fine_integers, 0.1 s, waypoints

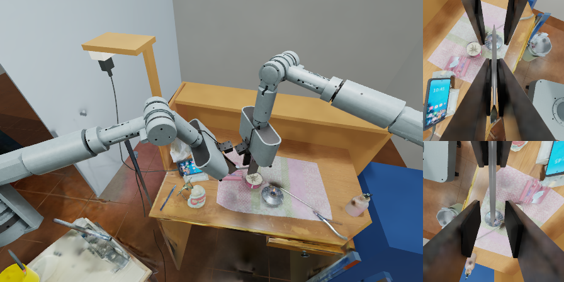R 702 -123 260, 0 1 -100, 96 27 0, 30. L 685 -61 273, 16 -56 -82, -96 -27 -1, 5. Base. Camera 301 1 757, 72 0 -69, 0 -100 0
70249,-12263,25994,-18932,-25001,-162,2979,68495,-6058,27263,21433,-16270,6886,546,0,0,0

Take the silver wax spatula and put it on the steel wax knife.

70282,-12230,26010,-18906,-25019,-205,3140,68430,-6065,27301,21390,-16320,6923,0,-10,0,5
